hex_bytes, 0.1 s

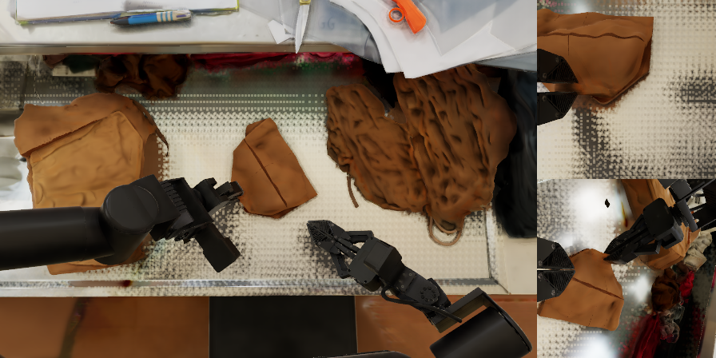R 90 837 58, -68 53 51, 59 0 80, 0. L -73 921 140, 37 89 26, -73 45 -52, 9. Camera 962, 0 98 18, 100 0 0

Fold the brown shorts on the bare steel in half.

800800800800800800FFF8007FB7FB8077FA7FFB6E
